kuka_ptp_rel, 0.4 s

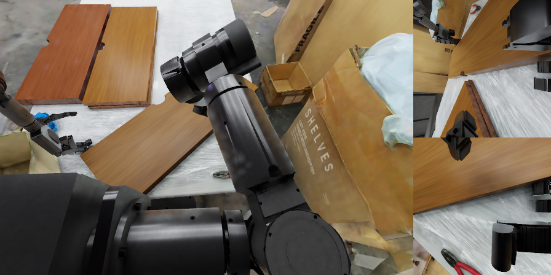R joints 4 106 67 67 134 -24 -66, 485 -420 81, -16 57 -81, 13 82 55, 122, tips -61 -29 152, -99 -164 147, -79 -191 142, -6 -90 63. L joints -31 81 -138 91 -138 -64 2, 403 204 108, 71 -66 -24, -52 -27 -81, 123, tips -61 50 146, -92 187 128, -71 215 121, -11 105 32. Camera 27 -297 758, 44 -4 -90, -4 -100 2

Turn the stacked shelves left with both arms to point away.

R: PTP_REL {A1 -0.81, A2 -2.03, A3 0.88, A4 -3.01, A5 -0.92, A6 -0.45, A7 -2.23}
R: GRIP(124.0)
L: PTP_REL {A1 -0.20, A2 0.79, A3 -0.49, A4 1.07, A5 -0.25, A6 1.20, A7 -3.16}
L: GRIP(124.2)
L: SET_middle({middle_x -0.7, middle_y 1.2, middle_z -0.6})
